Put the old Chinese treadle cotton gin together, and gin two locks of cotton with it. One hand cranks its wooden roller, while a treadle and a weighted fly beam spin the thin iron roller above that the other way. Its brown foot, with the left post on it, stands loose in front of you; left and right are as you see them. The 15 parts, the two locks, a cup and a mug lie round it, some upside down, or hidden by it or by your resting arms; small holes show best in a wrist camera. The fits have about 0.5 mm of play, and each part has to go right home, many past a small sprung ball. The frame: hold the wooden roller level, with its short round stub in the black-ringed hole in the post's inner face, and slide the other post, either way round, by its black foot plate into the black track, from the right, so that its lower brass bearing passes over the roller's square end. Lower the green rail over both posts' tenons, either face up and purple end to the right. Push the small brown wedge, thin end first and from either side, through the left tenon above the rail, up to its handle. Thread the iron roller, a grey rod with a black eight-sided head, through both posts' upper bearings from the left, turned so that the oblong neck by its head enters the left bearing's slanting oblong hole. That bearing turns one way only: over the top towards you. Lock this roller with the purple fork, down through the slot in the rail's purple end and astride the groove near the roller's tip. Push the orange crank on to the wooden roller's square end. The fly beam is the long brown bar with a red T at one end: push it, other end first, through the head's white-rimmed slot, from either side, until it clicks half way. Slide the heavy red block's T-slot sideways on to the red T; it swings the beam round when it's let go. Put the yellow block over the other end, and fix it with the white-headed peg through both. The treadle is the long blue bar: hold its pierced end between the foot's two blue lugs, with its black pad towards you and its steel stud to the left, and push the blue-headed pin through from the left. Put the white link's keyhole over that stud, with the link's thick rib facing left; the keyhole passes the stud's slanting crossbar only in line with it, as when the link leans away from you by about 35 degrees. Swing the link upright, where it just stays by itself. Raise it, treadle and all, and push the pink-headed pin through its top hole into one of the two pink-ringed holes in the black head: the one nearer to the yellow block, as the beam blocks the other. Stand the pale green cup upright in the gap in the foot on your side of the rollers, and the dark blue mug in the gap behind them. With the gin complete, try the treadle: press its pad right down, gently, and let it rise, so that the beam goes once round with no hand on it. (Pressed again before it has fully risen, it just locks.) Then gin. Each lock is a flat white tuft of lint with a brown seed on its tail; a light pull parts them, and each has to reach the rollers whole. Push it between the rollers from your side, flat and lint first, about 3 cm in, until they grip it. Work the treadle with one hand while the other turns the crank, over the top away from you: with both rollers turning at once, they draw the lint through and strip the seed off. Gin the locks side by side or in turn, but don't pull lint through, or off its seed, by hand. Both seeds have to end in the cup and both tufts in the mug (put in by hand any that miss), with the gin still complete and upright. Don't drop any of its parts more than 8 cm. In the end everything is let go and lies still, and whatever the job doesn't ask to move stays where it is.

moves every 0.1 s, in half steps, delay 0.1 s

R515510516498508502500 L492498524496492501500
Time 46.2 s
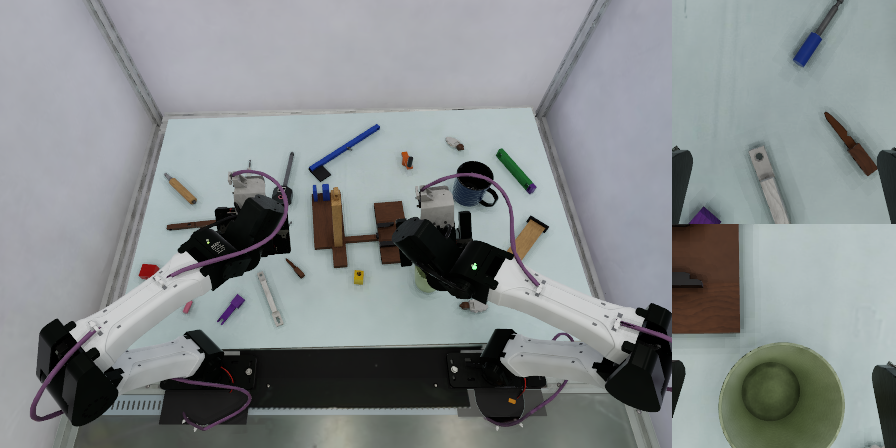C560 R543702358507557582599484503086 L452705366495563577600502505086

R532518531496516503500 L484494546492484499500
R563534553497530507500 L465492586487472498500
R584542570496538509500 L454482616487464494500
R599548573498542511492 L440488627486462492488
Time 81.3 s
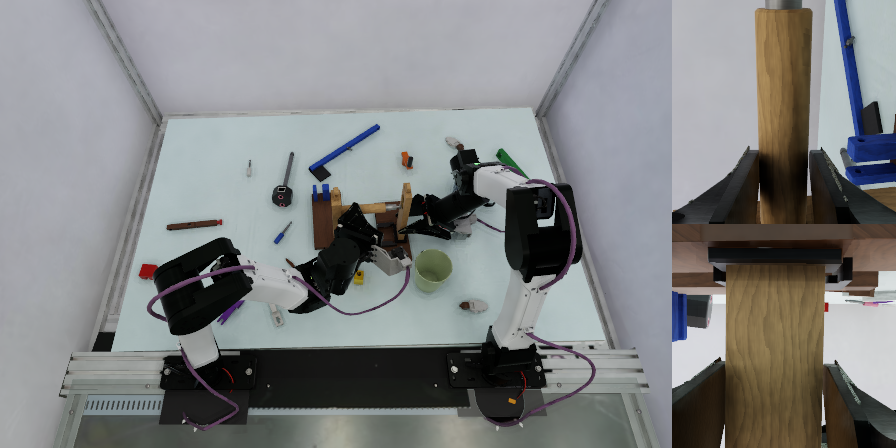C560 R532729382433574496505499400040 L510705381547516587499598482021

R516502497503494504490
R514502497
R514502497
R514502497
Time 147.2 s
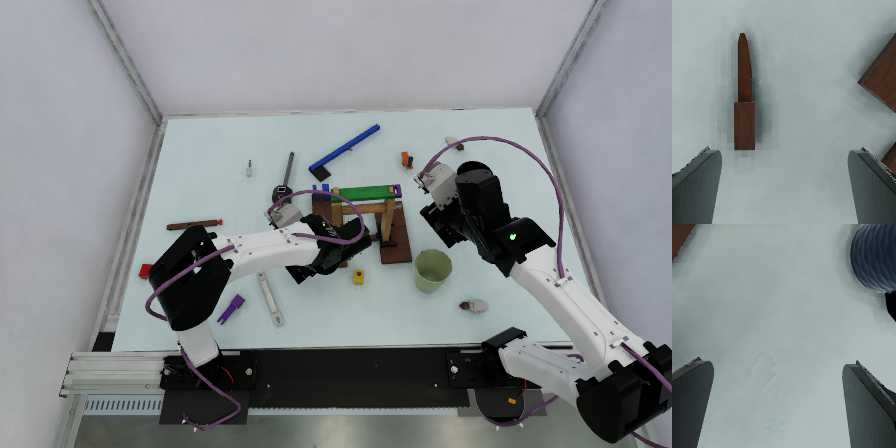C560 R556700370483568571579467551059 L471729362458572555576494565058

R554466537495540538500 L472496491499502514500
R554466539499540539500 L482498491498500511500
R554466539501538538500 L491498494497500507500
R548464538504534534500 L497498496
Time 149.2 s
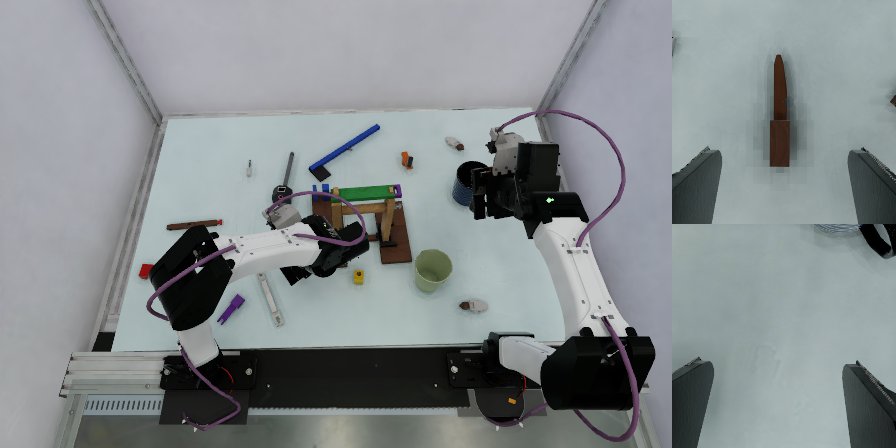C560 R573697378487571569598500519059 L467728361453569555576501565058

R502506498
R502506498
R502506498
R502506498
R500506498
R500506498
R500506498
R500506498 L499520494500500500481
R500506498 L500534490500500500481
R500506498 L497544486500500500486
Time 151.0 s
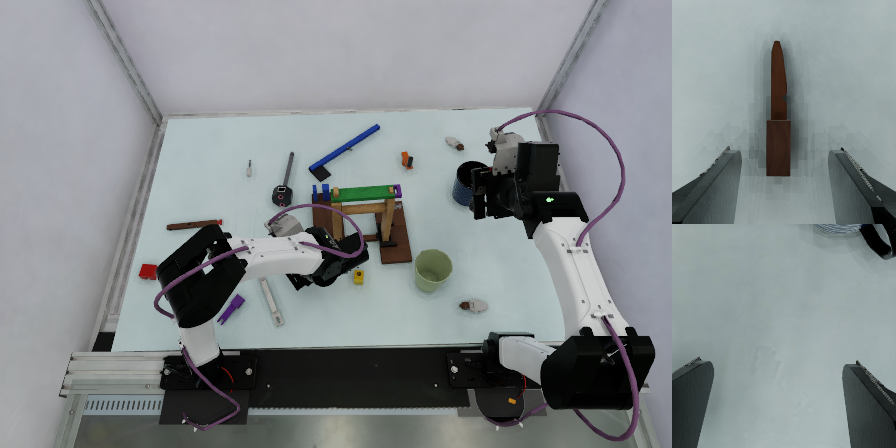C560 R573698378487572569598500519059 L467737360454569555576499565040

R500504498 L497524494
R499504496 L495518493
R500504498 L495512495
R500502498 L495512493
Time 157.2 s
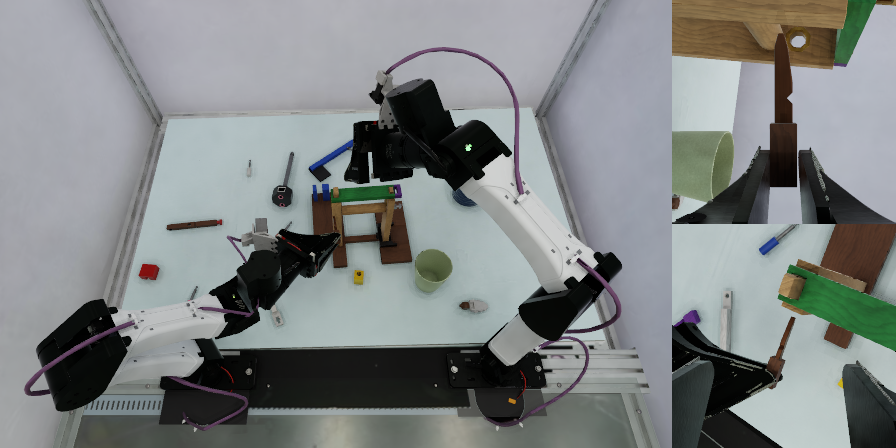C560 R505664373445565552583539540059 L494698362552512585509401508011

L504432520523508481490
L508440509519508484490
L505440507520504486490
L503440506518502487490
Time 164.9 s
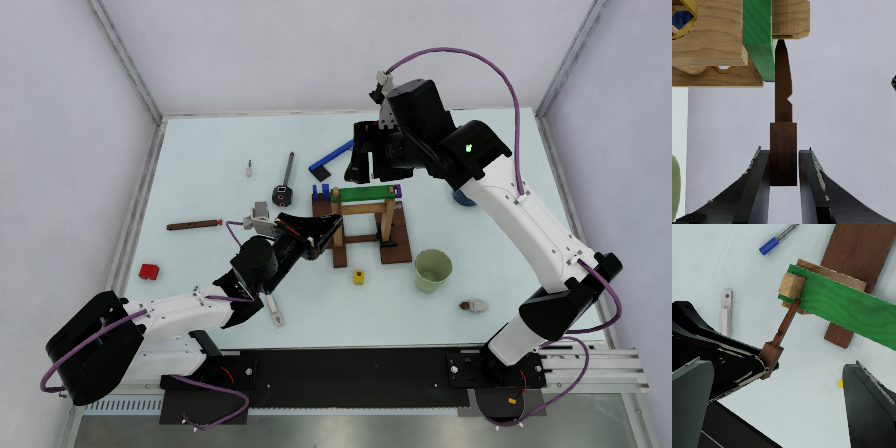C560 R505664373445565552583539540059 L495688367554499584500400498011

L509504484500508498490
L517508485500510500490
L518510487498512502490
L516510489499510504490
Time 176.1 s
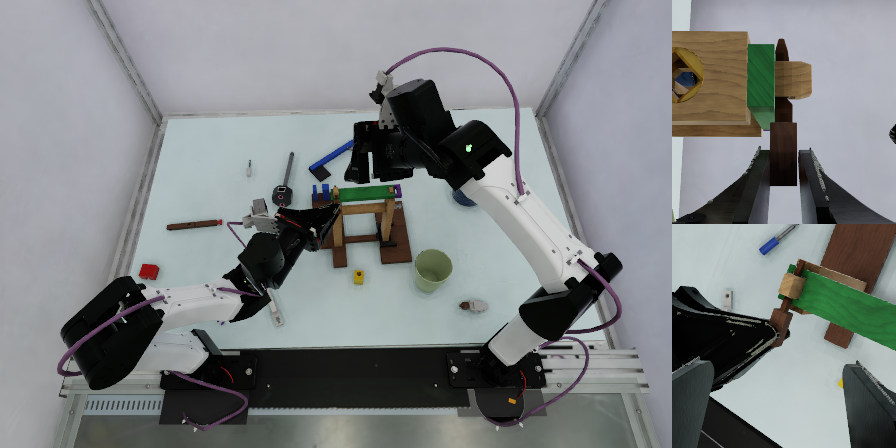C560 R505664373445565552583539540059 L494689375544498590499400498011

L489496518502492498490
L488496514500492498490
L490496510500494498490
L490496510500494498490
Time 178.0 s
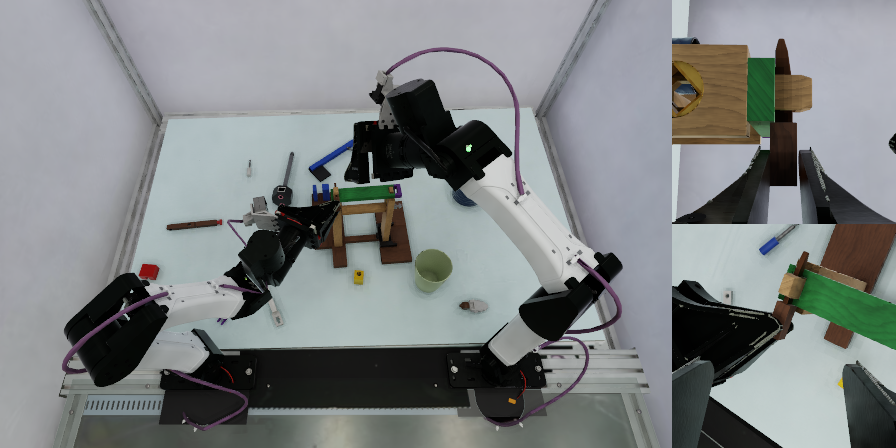C560 R505664373445565552583539540059 L493689376544498590499400499016

L504494497
L507490495
L505492495
L505492495
L487492482
L470494471
L452494458
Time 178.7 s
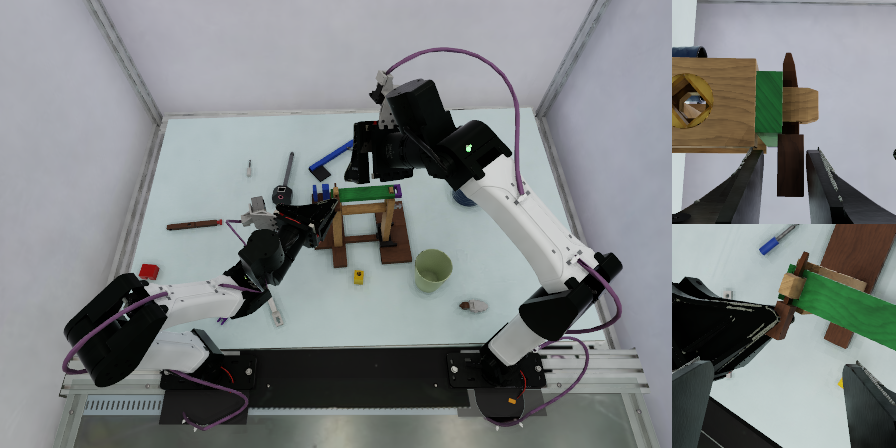C560 R505664373445565552583539540059 L492688376542498591498400498018

L441506448
L443510456499502506500
L447526467497500515500
L459554489492500534500
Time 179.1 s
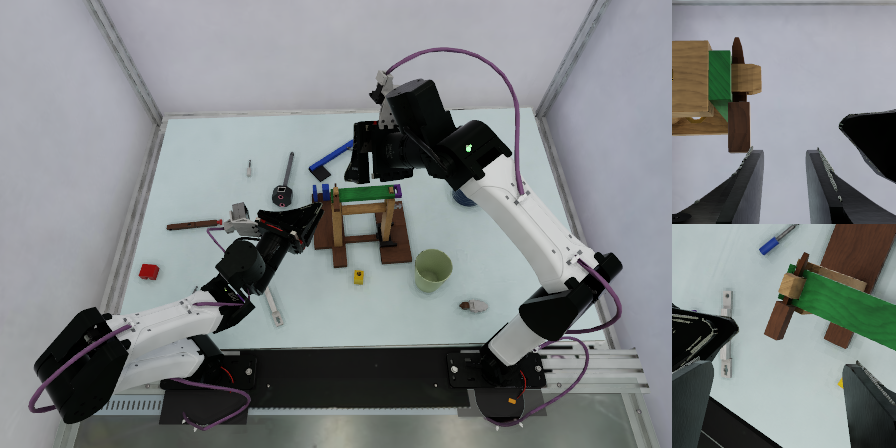C560 R505664373445565552583539540059 L484682370540492591495400494018

L472574503489500551500
L486584523487502561516
L496576533488502565516
L502558542492504565525
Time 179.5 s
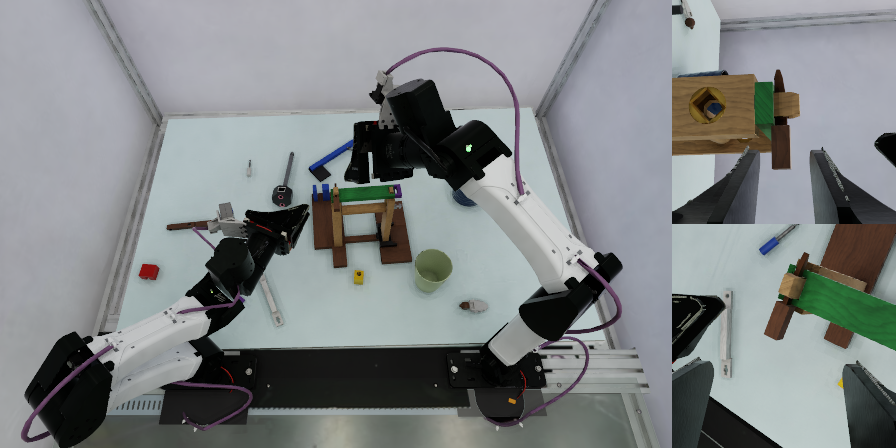C560 R505664373445565552583539540059 L477688373536503593516401498033

L504550546493506562514
L501558549491508563522
L499560549491508563513
L495550548493510560519
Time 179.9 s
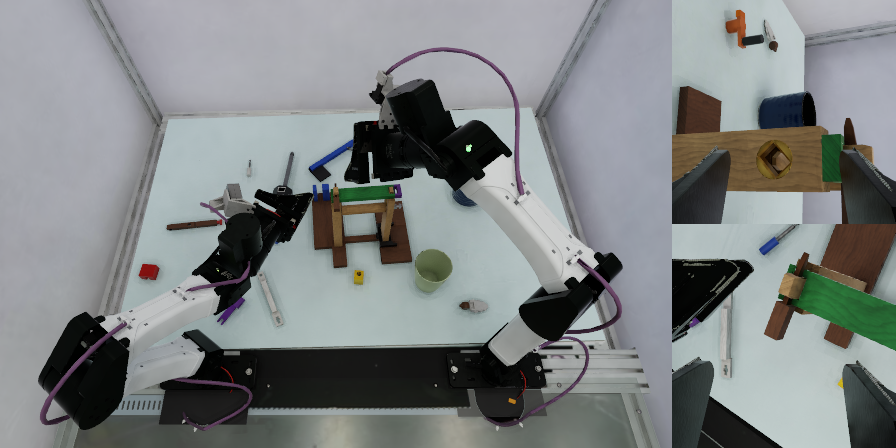C560 R505664373445565552583539540059 L476694382532516593540408502054

L493548548493512560510
L488552547491514561518
L484554546489514559511
L482556544487516559508
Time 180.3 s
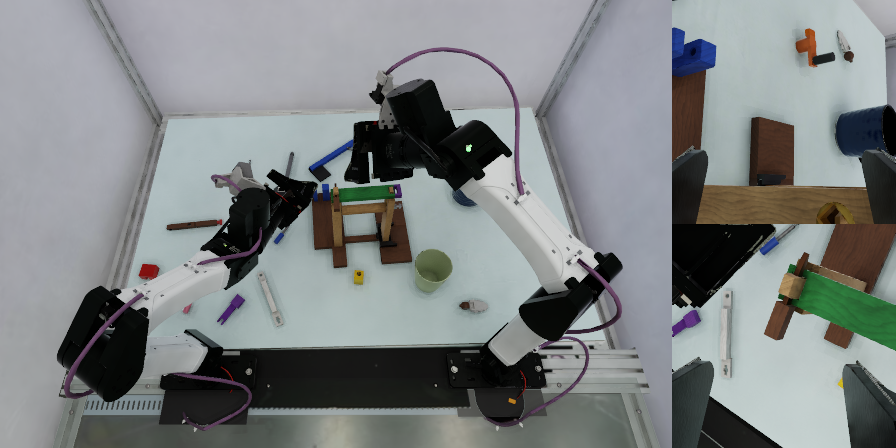C560 R505664373445565552583539540059 L475699391527528592563422505075

L479554542486516557500
L475554541484518558500
L473554540482518556500
L470554538480520557500
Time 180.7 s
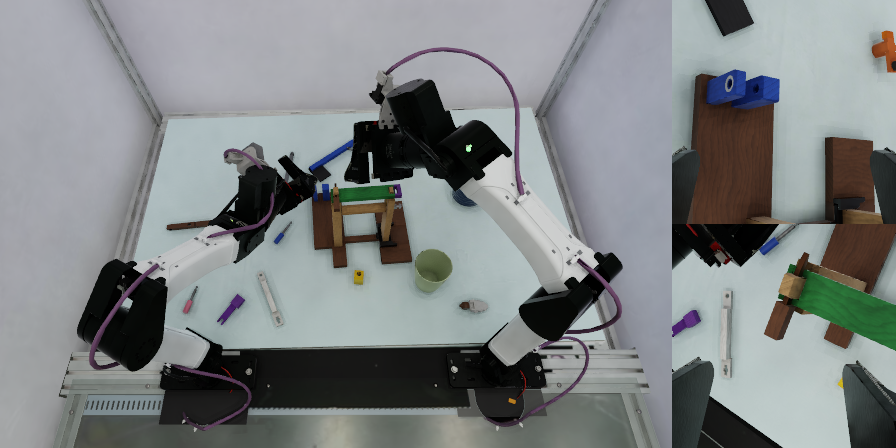C560 R505664373445565552583539540059 L471706401521541589583444506079

L468554536480522555500
L467556533478524555500
L465558531475524553500
L465556531473526552500
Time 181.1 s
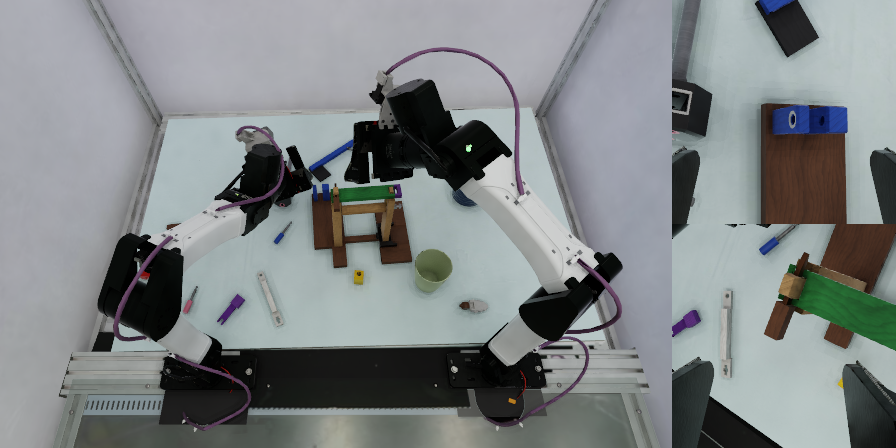C560 R505664373445565552583539540059 L466711409515553584594467504079

L463556529473528550500
L462556525472528548500
L461556521472528544500
L469548510474524535500
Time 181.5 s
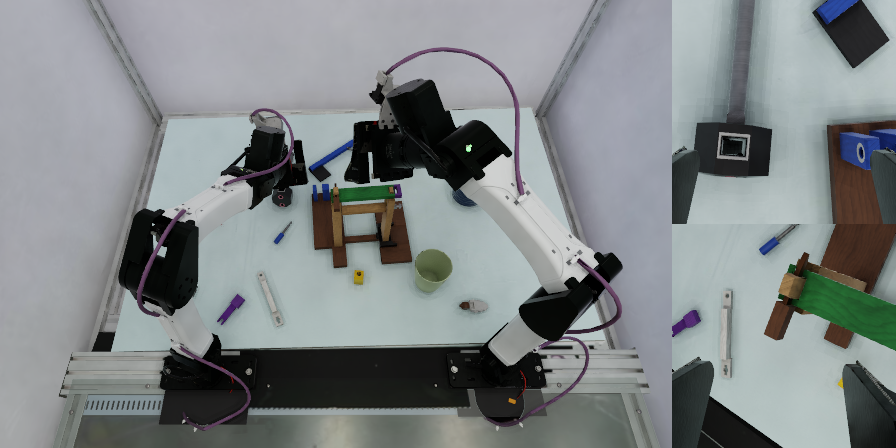C560 R505664373445565552583539540059 L462717416510563577599487498079

L476540502478522526500
L486528490485516517500
L494518489489512508500
L498512488492508503500
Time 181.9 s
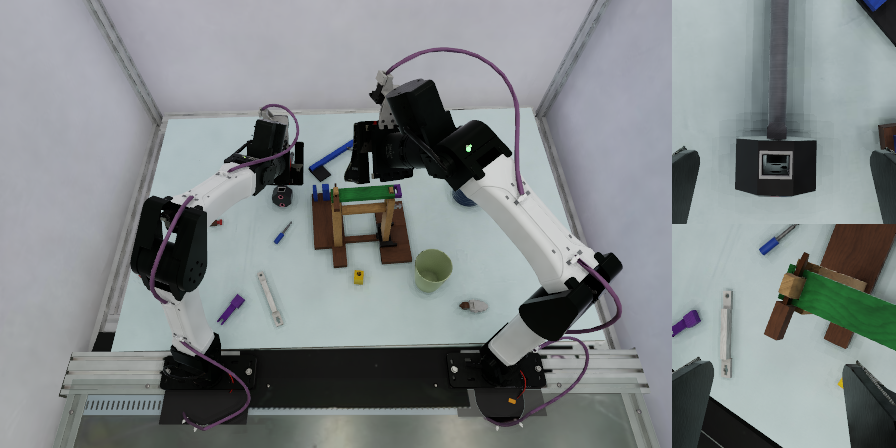C560 R505664373445565552583539540059 L458721418506570571600500491079

L501510492494506501500
L501508494494506499500
L501508494496504499500
L501508496
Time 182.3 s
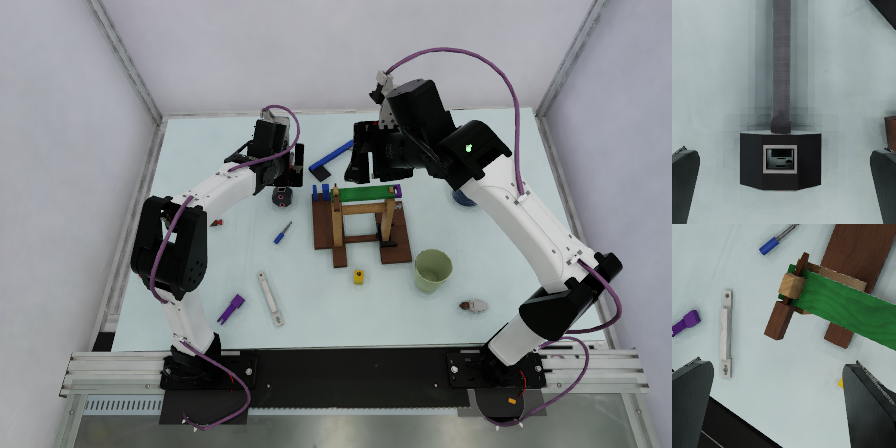C560 R505664373445565552583539540059 L458722418507571570599501489079

L499508496
L499508496
L499506496
L500506498
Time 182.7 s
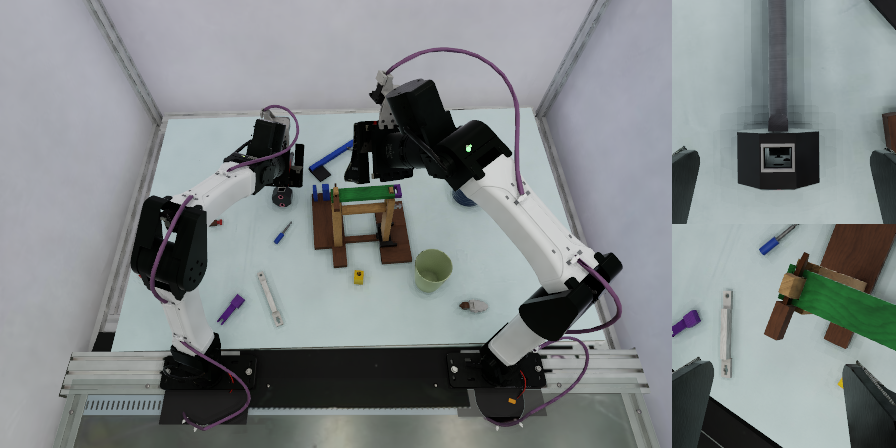C560 R505664373445565552583539540059 L459722418508571569599500488079

L499504496
L500504498
L500504498
L500504498
L500504498
L500504498
L500504498
L500504498
L500504498
L498522488
L496538480
L496544478
L501528492504500499500
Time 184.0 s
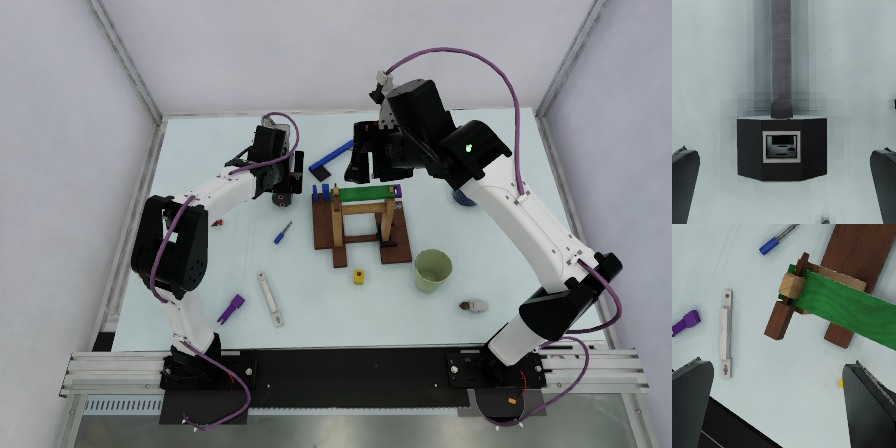C560 R505664373445565552583539540059 L457728414507574566599501488079

L505510507509500496500
L509502515511500496500
L508504513509500496500
L508508511508500497500
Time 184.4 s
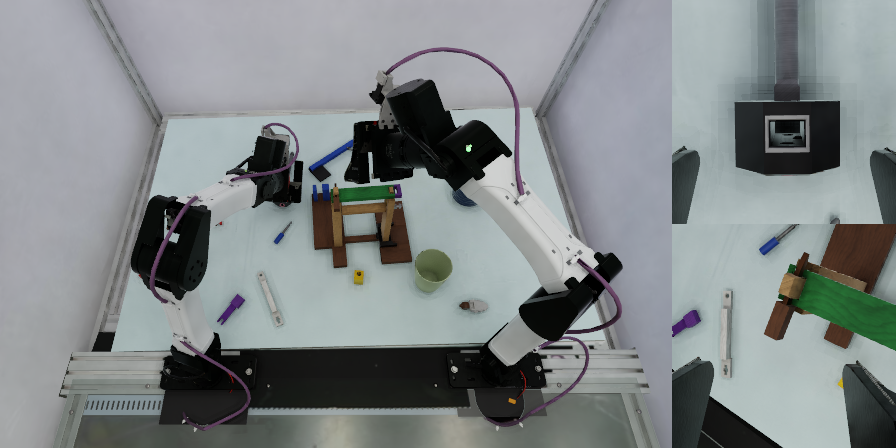C560 R505664373445565552583539540059 L457732412507575566599501488079

L508510511508500499500
L506512509506500499500
L506512509506500499500
L506504511506498499500
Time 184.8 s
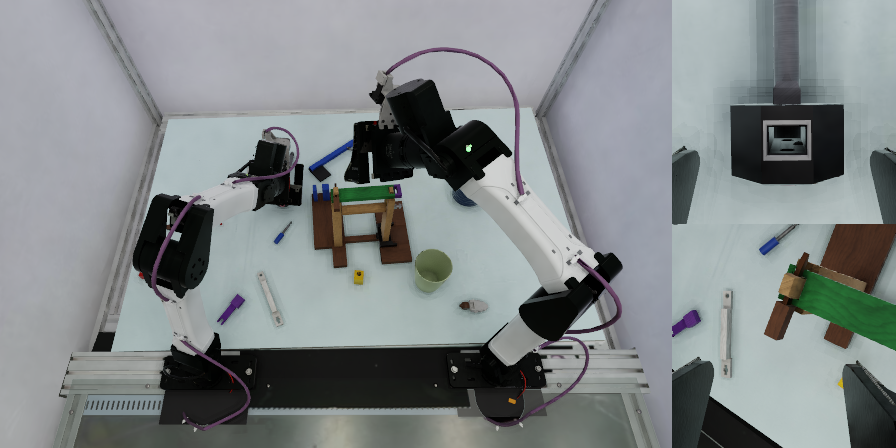C560 R505664373445565552583539540059 L457736412507575566599501488079

L506498511508498499500
L506494511508498499500
L504492511508498499500
L504492509506498499500
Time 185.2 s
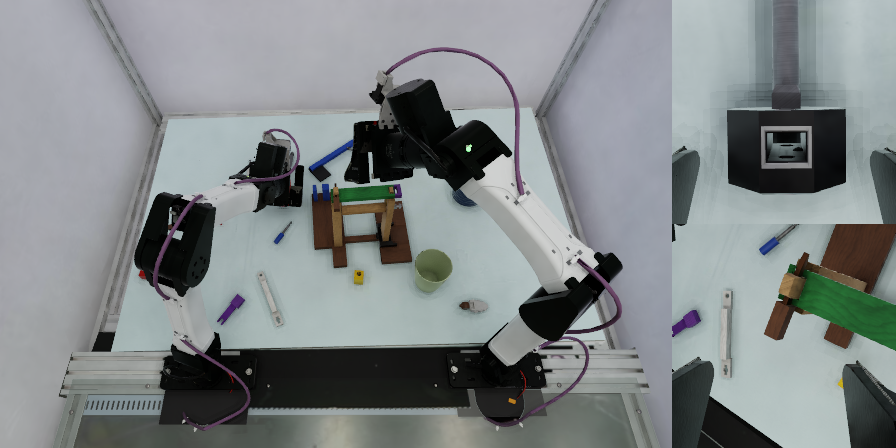C560 R505664373445565552583539540059 L457736412507574567599501488079

L502492510506498499500
L501492508
L499494506
L498496502
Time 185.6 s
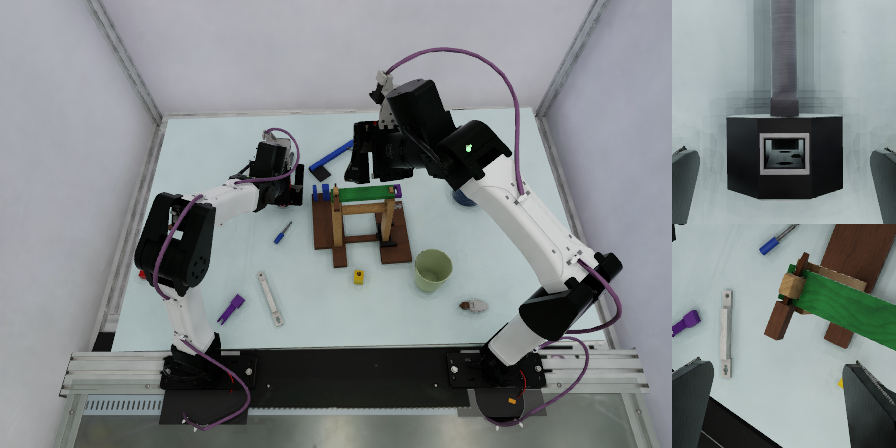C560 R505664373445565552583539540059 L457736414507573568599501489079

hold
hold
hold
hold
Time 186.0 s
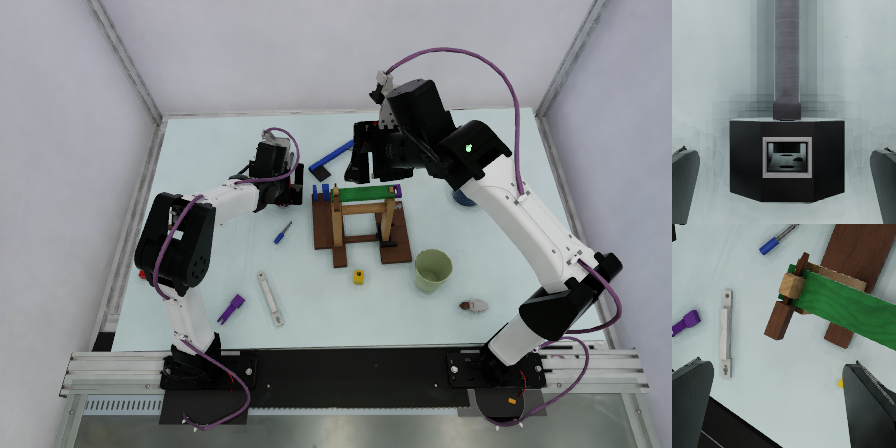C560 R505664373445565552583539540059 L457736414507572569599501489079

hold
L502504500
L502508502
L502508502500500498460
L502506502500500498460
L502508502500500500460
L502508500500500500460
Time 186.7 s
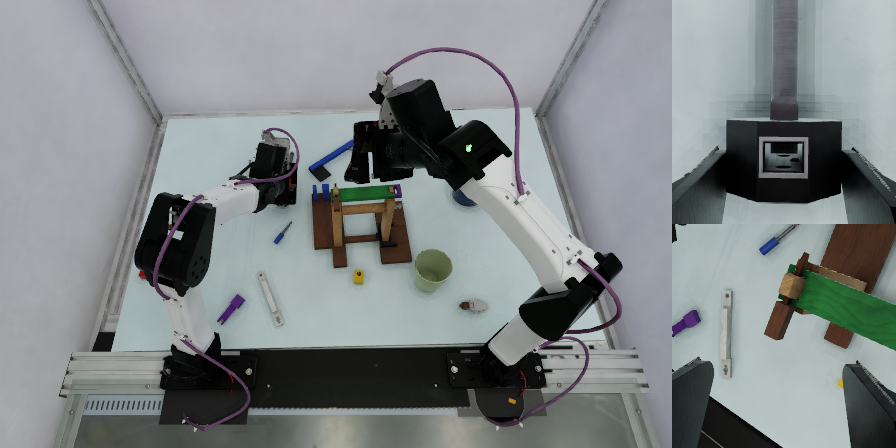C560 R505664373445565552583539540059 L457736414507572569599500490050

L502508500500500500460
L502508500500500500460
L502508500
L502508500
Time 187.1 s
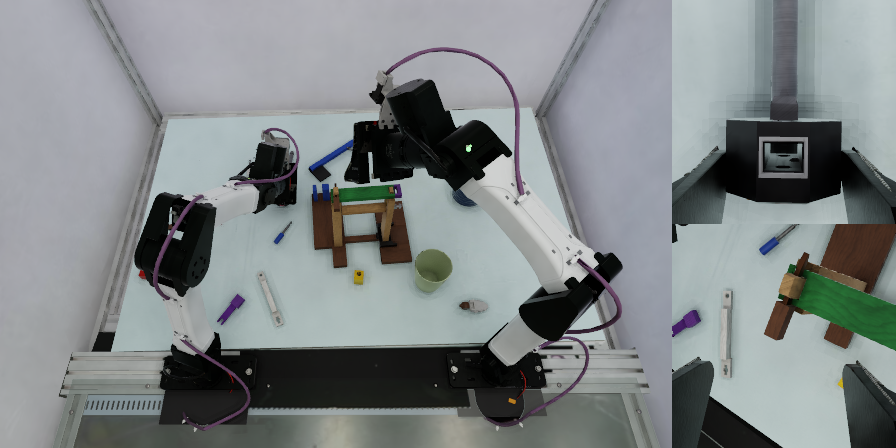C560 R505664373445565552583539540059 L457736414507571570599500490050

L502508498
L501508496
L501506496
L501506496
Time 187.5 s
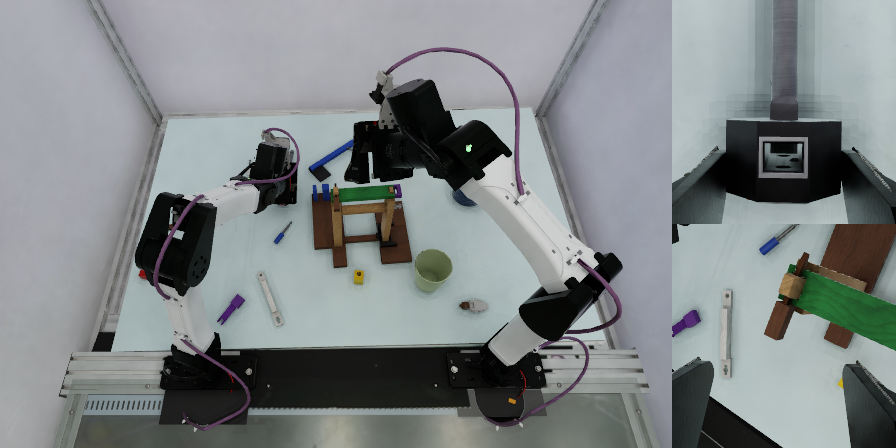C560 R505663373445565552583539540059 L457736415507571570600501490050

L501506496
L501506496
L499506496
L499506496
L499506496
L499506496
L499506496
R496514511492496501500 L499482496
R490526520485492505500 L499456496
R487544537475486509500 L493428493496506503490
R483560550468482512500 L486402490496510503490
R483556550466480516500 L472390483499524506490
R484546544469478520500 L463382476504538509490
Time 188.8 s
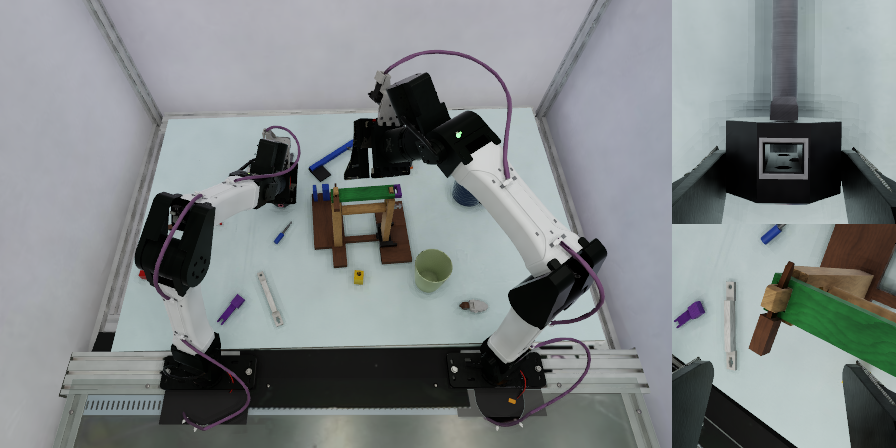C560 R505673380441571539580547536059 L457734411507577564599502487050

R486528535474478525500 L453380476510548510490
R489518530478478526500 L452384481516556511490
R493510526482480526500 L459394477520560510490
R494506523484482523500 L466408472520564510490
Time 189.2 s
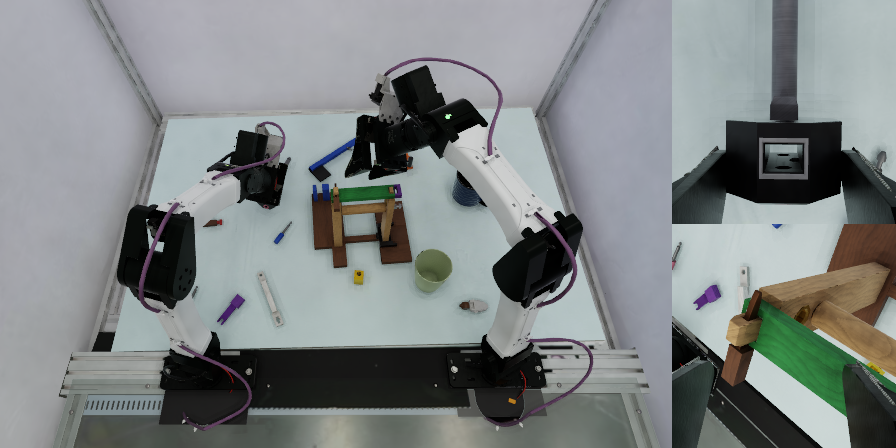C560 R505680385433569525573560533059 L449725406516579559594506467050

R493498516491486518500 L469420465522564510490
R491492508496490513500 L473424464524566508490
R492488501499492508500 L477424466528566507490
R494488501501494506500 L482420469532566506490
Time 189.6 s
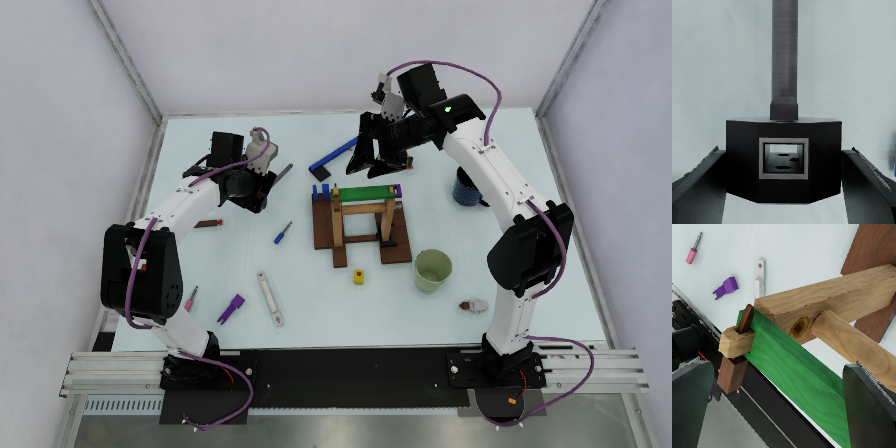C560 R504681387428567519569565532059 L444721399528580554582510444050

R494488503501494506500 L488422470538564505490
R496492503501496504500 L492424469540564505490
R497494505 L496426468542564504490
L500426469543562504490
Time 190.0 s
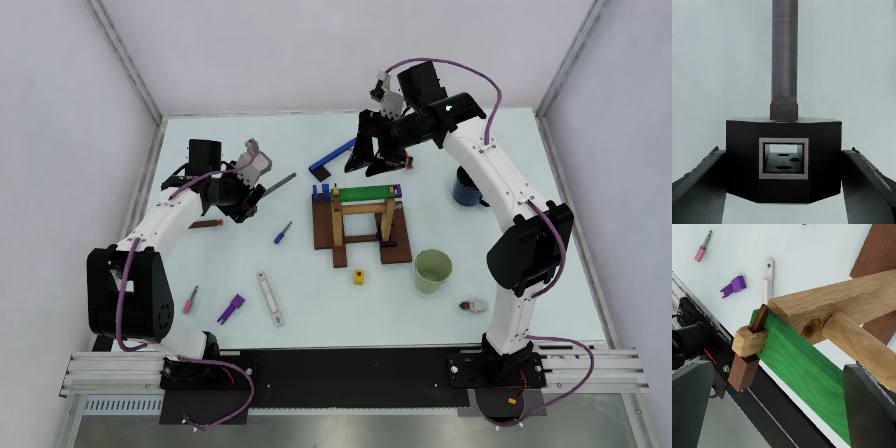C560 R504679387426565519567566534059 L441717393539576552565517426050

R502504502 L505426471547562503490
R504506499 L509428470549560501490
R504504497 L513428471551558501490
R501502496 L517428470553558500490
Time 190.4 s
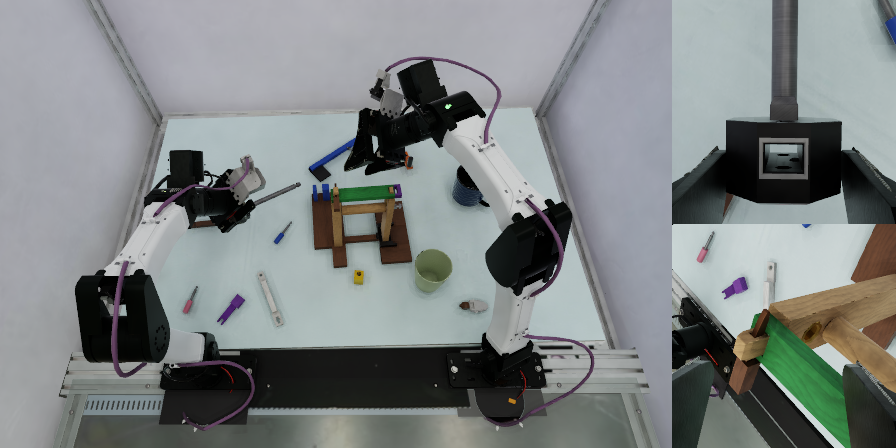C560 R504679388426564519566566535059 L440713387550570551545529416050

R501502496 L523430469555556502490
R501502496 L527428469557556502490
R502502498 L531430470559552501490
L533428471561552501490
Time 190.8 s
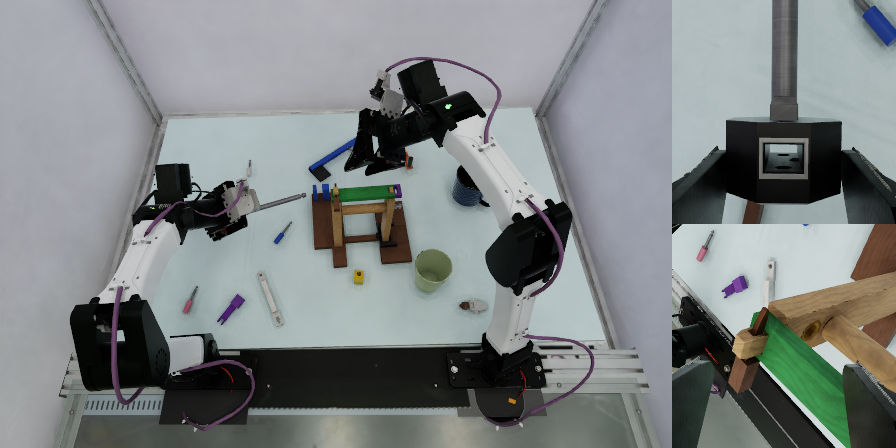C560 R504679388426565518566567534059 L442709381560562550526544414050

L541430470561550501490
L548426473565548500490
L553428480558540497490
L557428487552532494490
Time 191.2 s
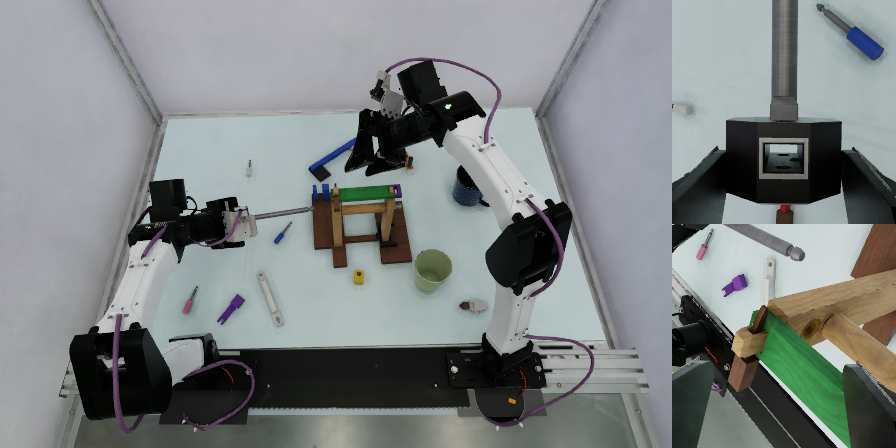C560 R504679388426565518567567534059 L446707376567555549511558419050

L545434500542524494490
L534440506533518494490
L520446509528512495490
L516450507526510495490
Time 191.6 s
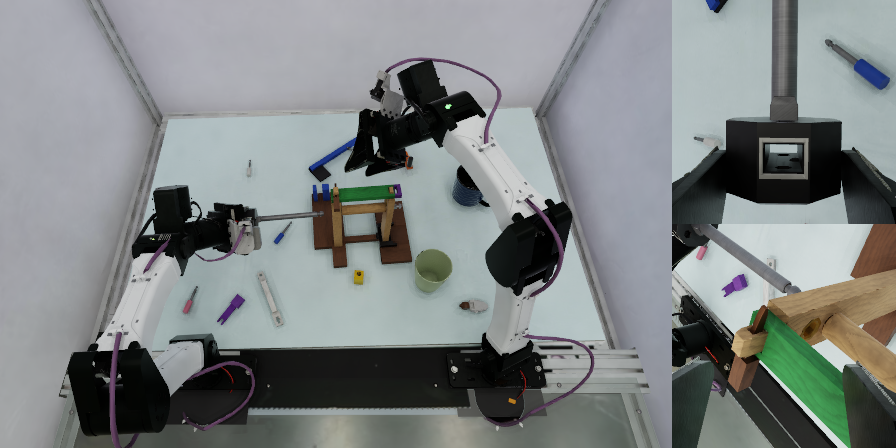C560 R504679388426565518567567534059 L450704374572550549506566425050

L513452504524510496490
L513452504524510496490
L513456502520508496490
L509468502516506497490
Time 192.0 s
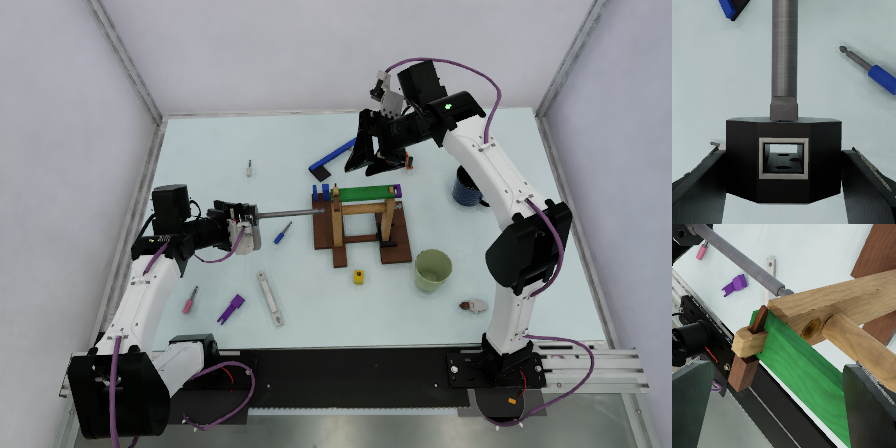C560 R504679388426565518567567534059 L452700374574546550505571429050

L505482503508504499490
L503494504
hold
hold
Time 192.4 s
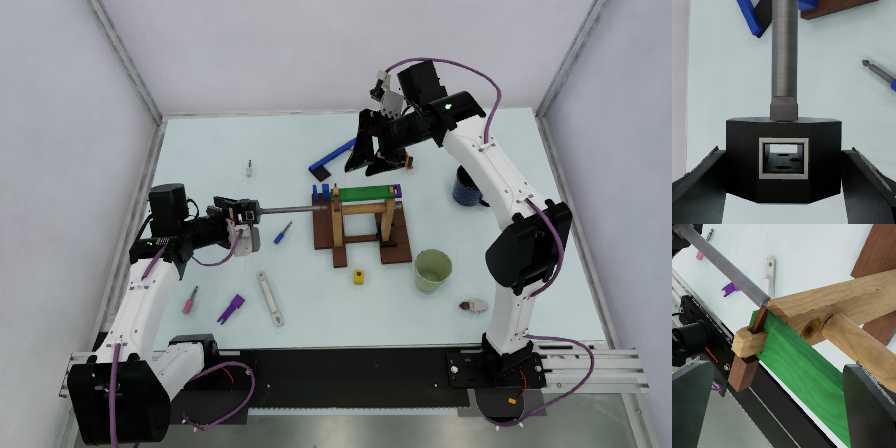C560 R504679388426565518567567534059 L453698374575543550504574432050

hold
hold
hold
L498498500
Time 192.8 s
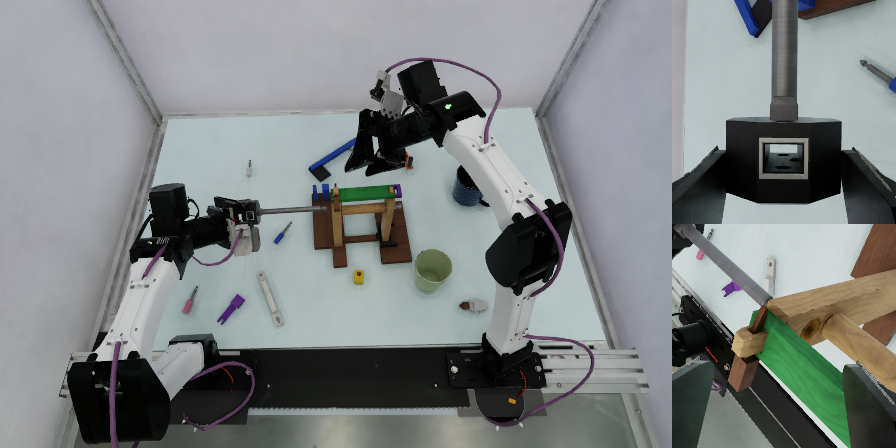C560 R504679388426565518567567534059 L453698375575543550504573432050

L498496500
L498496500
L498496500
L498496500
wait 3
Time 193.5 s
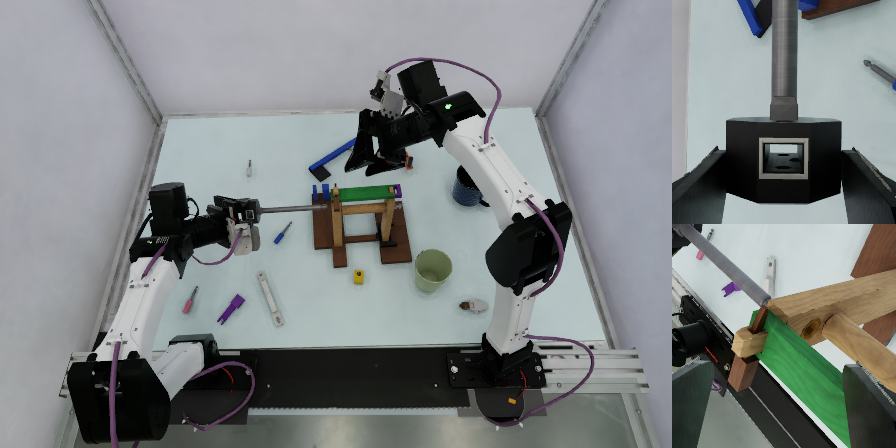C560 R504679388426565518567567534059 L453698375575543550504573432050

hold
hold
hold
hold
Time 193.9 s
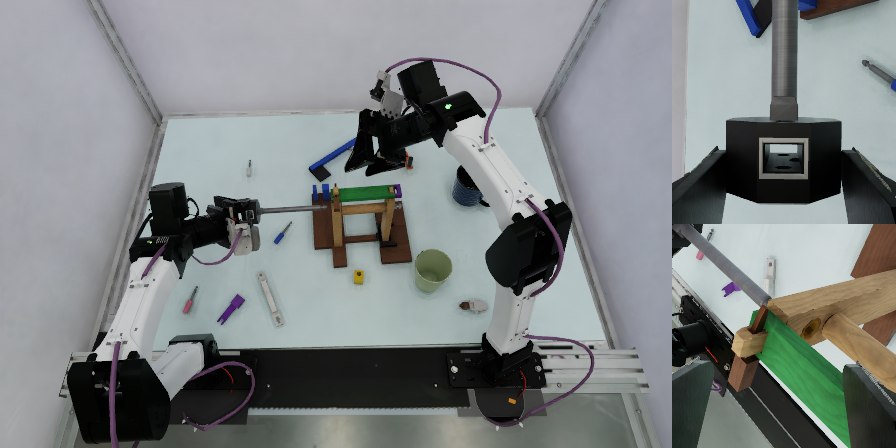C560 R504679388426565518567567534059 L453698375575543550504573432050

hold
hold
L503500504500498502490
L509500506500496502490
L514500508
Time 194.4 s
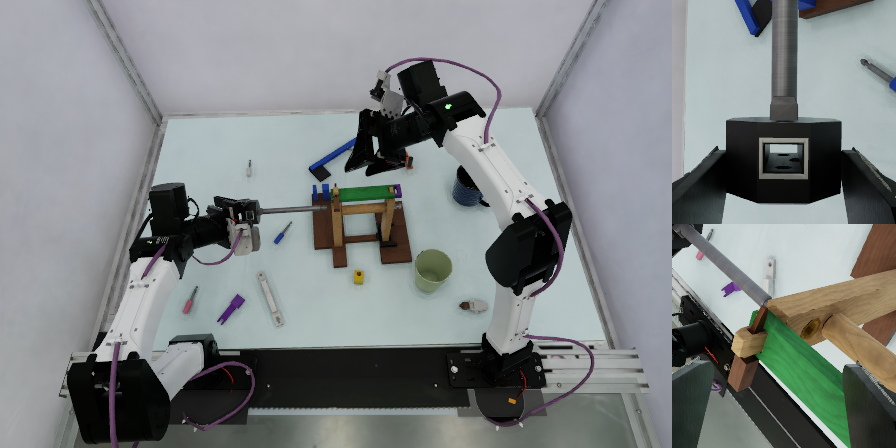C560 R504679388426565518567566534059 L453698374575544550503573431050

L508498509500494500490
L500498510502494500490
L496498509502494500490
L498496509504496499490
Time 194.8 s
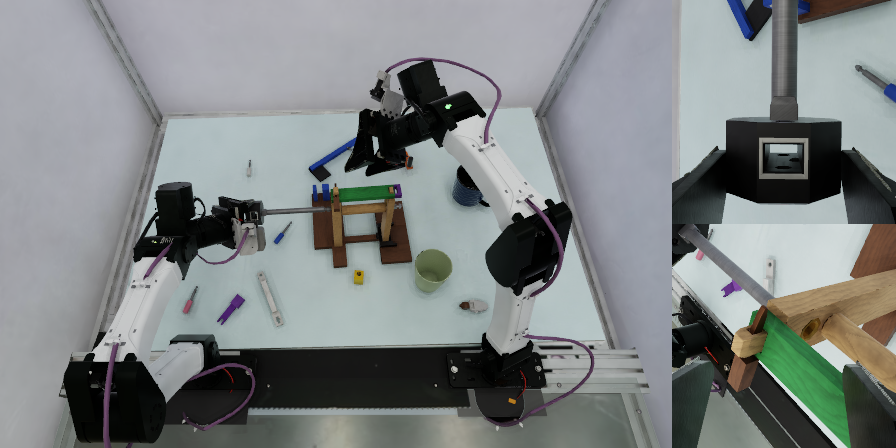C560 R504679388426565518567566534059 L454699374574545550503572431050

L497496507
L499496506
L499498506
L499502504
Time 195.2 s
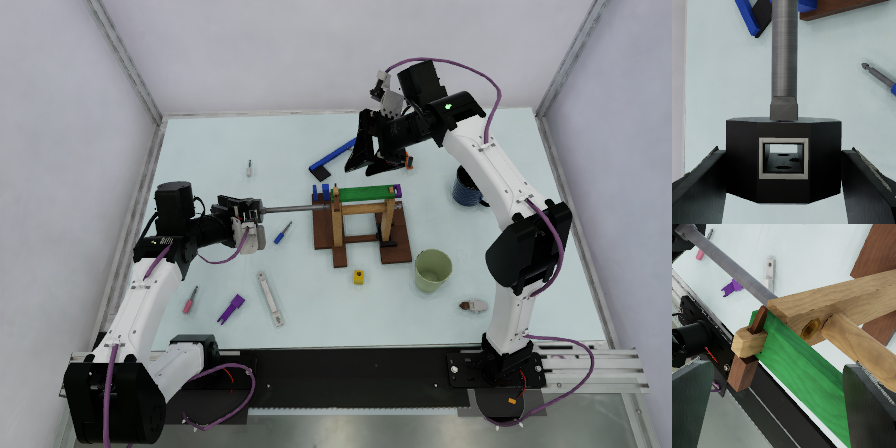C560 R504679388426565518567566534059 L454697375574544551504573432050

L500506500
L500508498
L500510498
L499512496
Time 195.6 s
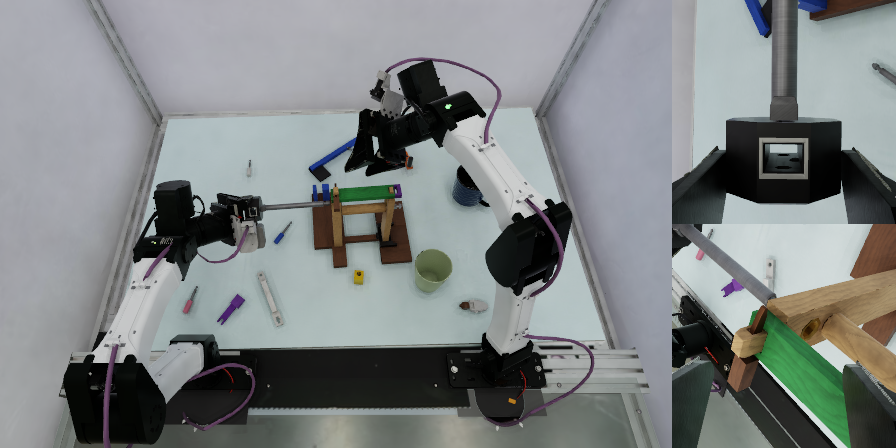C560 R504679388426565518567566534059 L454697376574543552504574433050

L499510496
L499508496
L500504498
hold
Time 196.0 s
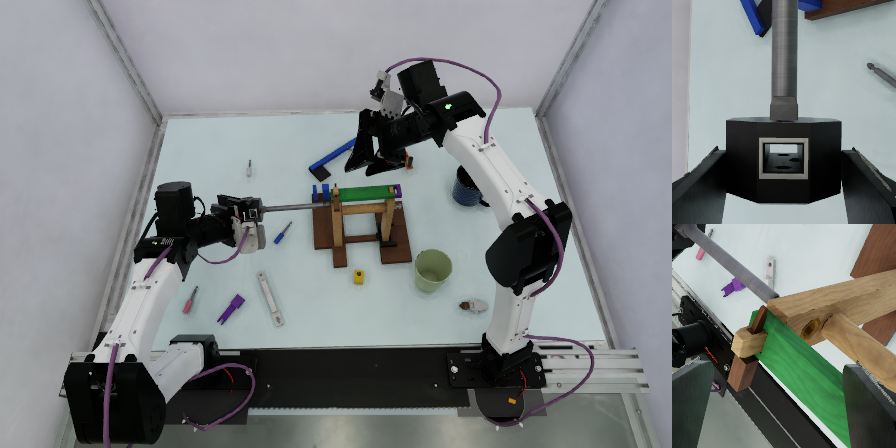C560 R504679388426565518567566534059 L454698376573544552504574432050

hold
L504504499
L506504499
L510504498
L512500500
L513498502
L515496503
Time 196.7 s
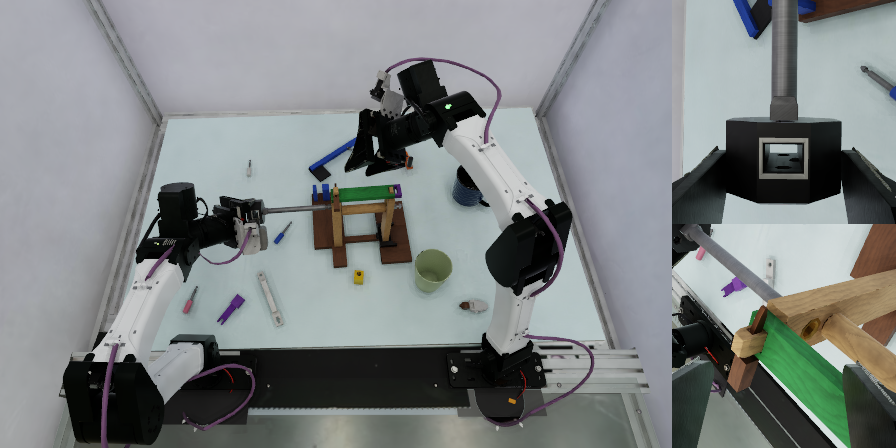C560 R504679388426565518567566534059 L455699375573544551504573432050

L511498502
L506498501
hold
hold
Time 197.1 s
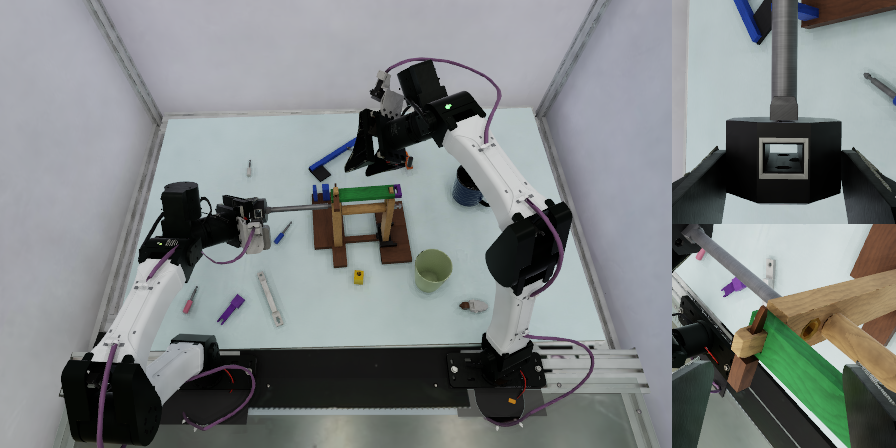C560 R504679388426565518567566534059 L457698376574544551504573432050

hold
L516500501
L529500501
L545500502500498498490
L549502503
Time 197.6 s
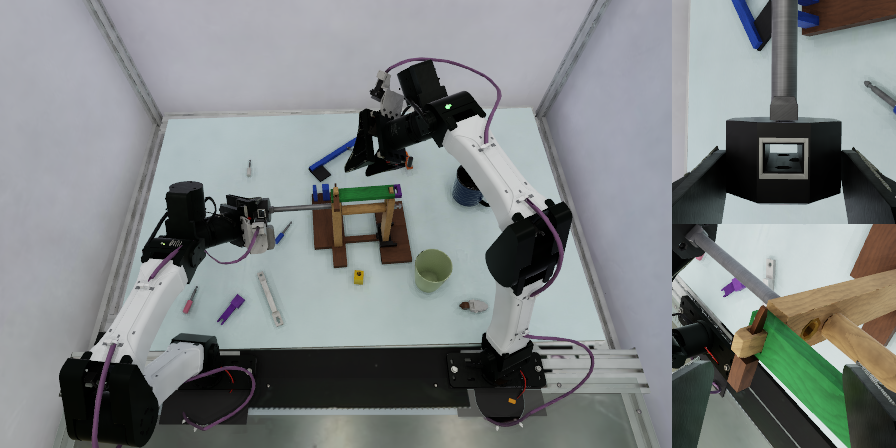C560 R504679388426565518567566534059 L460698376574544552503574432050

L554502504
L554502506
L554504508
L552504509
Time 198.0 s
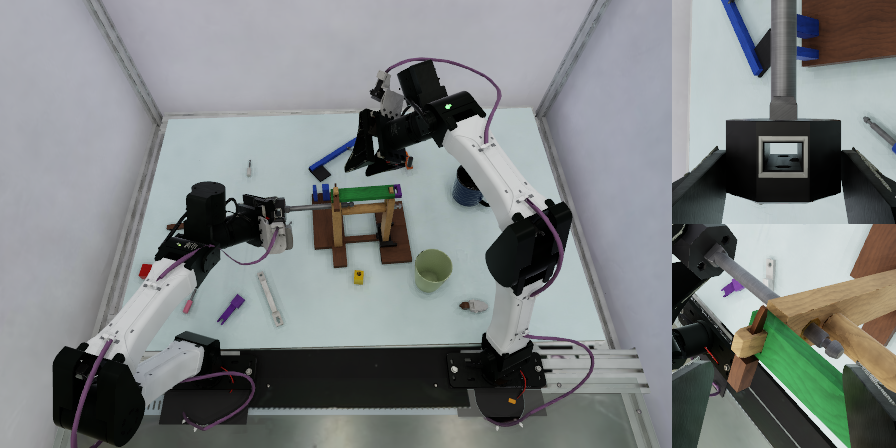C560 R504679388426565518567566534059 L469698376574543551503574433050

L534504508
L530502507
L528502507
L530502507
